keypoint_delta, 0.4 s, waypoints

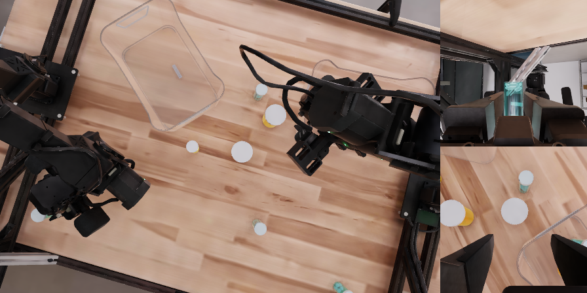R 161 540 89, -29 91 29, 69 0 72, 48. L -338 634 -85, -69 42 -59, 65 -1 -76, 22. Camera 726, 1 100 7, 100 -1 0

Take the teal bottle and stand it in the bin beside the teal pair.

R432465458503503475494502495 L573484572583499461599499410
